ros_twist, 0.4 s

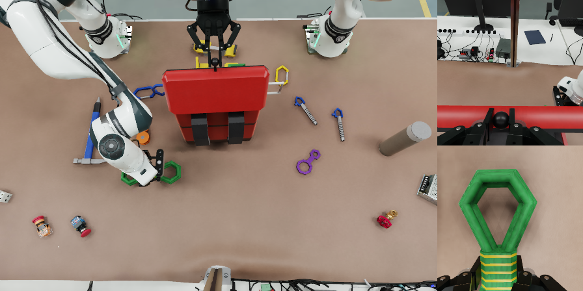R 626 -257 44, -3 4 -100, 100 4 -3, 45. L 438 7 484, 73 3 -68, 5 -100 1, 23. Camera 863 31 1039, -33 -2 -94, -1 100 -2

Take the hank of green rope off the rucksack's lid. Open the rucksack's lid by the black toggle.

right_twist: {linear: {x: 0.001, y: 0.000, z: -0.051}, angular: {x: -0.01, y: 0.00, z: 0.01}}
right_gripper: {position: 0.005}
left_twist: {linear: {x: 0.155, y: 0.010, z: -0.019}, angular: {x: 0.01, y: -0.09, z: 0.01}}
left_gripper: {position: 0.000}
